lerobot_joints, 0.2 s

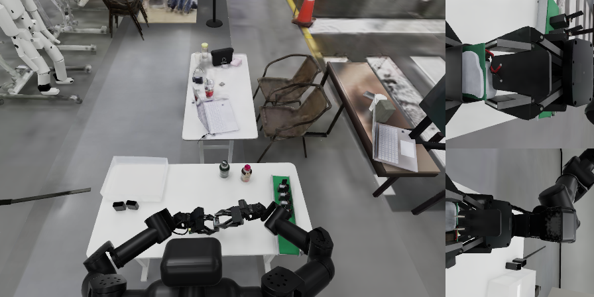R joints -47 -53 83 -85 -48 -20 52, 388 -81 167, -9 95 -29, 100 10 1, 46. L joints -29 33 -59 -98 23 22 -36, 387 -61 105, 6 -85 -52, -100 -7 0, 56. Camera -62 -56 1307, 62 -4 -78, -3 -100 3
{"right_j1.pos": -47.4, "right_j2.pos": -52.7, "right_j3.pos": 82.8, "right_j4.pos": -84.9, "right_j5.pos": -47.7, "right_j6.pos": -20.2, "right_j7.pos": 51.9, "right_grip.pos": 43, "left_j1.pos": -29.2, "left_j2.pos": 33.3, "left_j3.pos": -59.4, "left_j4.pos": -98.3, "left_j5.pos": 22.7, "left_j6.pos": 21.8, "left_j7.pos": -35.8, "left_grip.pos": 52}

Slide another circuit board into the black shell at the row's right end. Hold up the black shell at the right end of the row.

{"right_j1.pos": -47.2, "right_j2.pos": -52.2, "right_j3.pos": 82.9, "right_j4.pos": -84.2, "right_j5.pos": -47.6, "right_j6.pos": -20.5, "right_j7.pos": 52.2, "right_grip.pos": 0, "left_j1.pos": -29.2, "left_j2.pos": 33.3, "left_j3.pos": -59.4, "left_j4.pos": -98.3, "left_j5.pos": 22.7, "left_j6.pos": 21.8, "left_j7.pos": -35.8, "left_grip.pos": 14}
